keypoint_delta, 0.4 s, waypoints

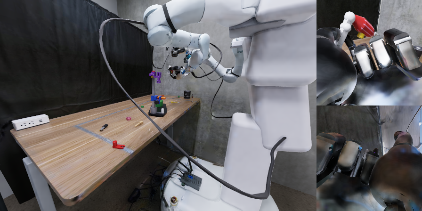R 92 -168 924, -61 50 -62, 79 46 -41, 45, tips -26 -134 246, -25 -191 246, -5 -143 145, 21 -137 143, 37 -147 131. L 80 -31 900, -71 -32 62, 38 58 72, 8, tips -38 157 226, -39 177 225, -20 155 132, 0 156 130, 15 166 116. Camera 294, 0 26 97, 100 0 0

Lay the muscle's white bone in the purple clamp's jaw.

R500500500496498502503502498t500500500i500500500m500500500r500500500l500500500 L453465474534433491547441502t500500500r500500500
